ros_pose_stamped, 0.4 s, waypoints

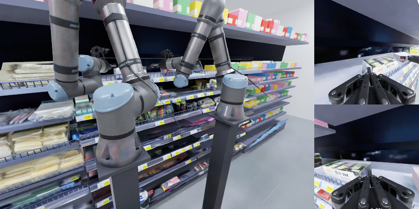R 554 -101 696, 93 36 -10, 36 -93 -4, 0. L 545 204 696, 83 -55 -9, -55 -83 6, 0. Camera -396 392 732, 82 -47 -31, -50 -87 0
right_pose: {position: {x: 0.5540, y: -0.1011, z: 0.6964}, orientation: {x: -0.733, y: -0.122, z: -0.655, w: 0.138}}
right_gripper: {position: 0.0000}
left_pose: {position: {x: 0.5446, y: 0.2036, z: 0.6960}, orientation: {x: 0.714, y: -0.192, z: 0.638, w: 0.215}}
left_gripper: {position: 0.0000}

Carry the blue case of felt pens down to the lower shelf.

right_pose: {position: {x: 0.4931, y: -0.1682, z: 0.7199}, orientation: {x: -0.764, y: -0.106, z: -0.622, w: 0.132}}
left_pose: {position: {x: 0.4840, y: 0.1514, z: 0.7190}, orientation: {x: 0.738, y: -0.179, z: 0.613, w: 0.218}}
left_gripper: {position: 0.0004}
